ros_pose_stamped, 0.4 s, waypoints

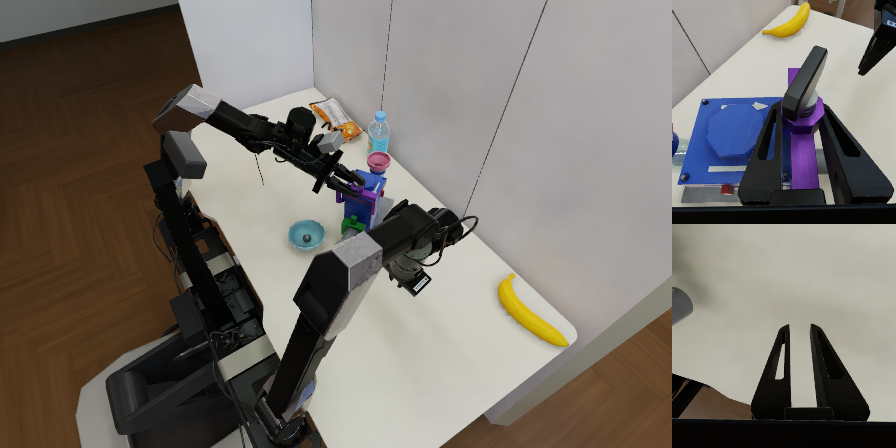R 331 -255 105, 11 21 -97, 21 -96 -19, 18. L 350 -60 206, 52 -78 -34, -83 -55 0, 28. Camera -15 -563 831, 34 54 -77, 85 -53 0
right_pose: {position: {x: 0.3309, y: -0.2553, z: 0.1051}, orientation: {x: -0.988, y: -0.100, z: -0.063, w: 0.102}}
right_gripper: {position: 0.0179}
left_pose: {position: {x: 0.3505, y: -0.0598, z: 0.2063}, orientation: {x: 0.721, y: -0.387, z: 0.506, w: 0.271}}
left_gripper: {position: 0.0279}

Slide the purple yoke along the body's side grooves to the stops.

right_pose: {position: {x: 0.3309, y: -0.2552, z: 0.1052}, orientation: {x: -0.988, y: -0.100, z: -0.064, w: 0.101}}
right_gripper: {position: 0.0182}
left_pose: {position: {x: 0.3580, y: -0.0549, z: 0.2074}, orientation: {x: 0.723, y: -0.386, z: 0.506, w: 0.269}}
left_gripper: {position: 0.0000}
